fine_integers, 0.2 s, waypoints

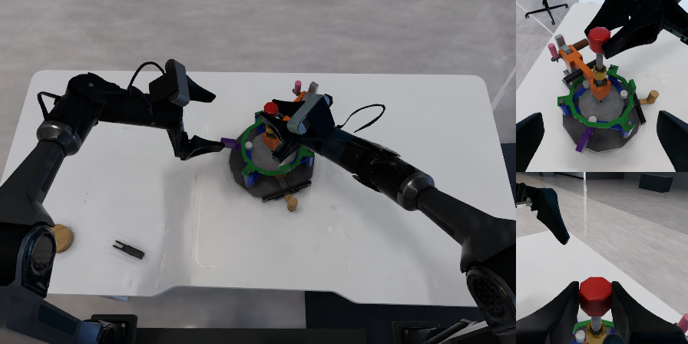R 394 -8 226, 61 75 -25, 78 -62 4, 26. L 373 103 226, 18 -80 -57, -98 -22 0, 99. Camera 2 1 852, 40 2 -92, 2 -100 -1
39377,-818,22637,-19171,-9611,-15163,2582,37273,10314,22558,18492,-14839,9642,9887

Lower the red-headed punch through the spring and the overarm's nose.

39381,-1018,19837,-19430,-9592,-14958,2252,37194,10241,22565,18421,-14927,9561,9974
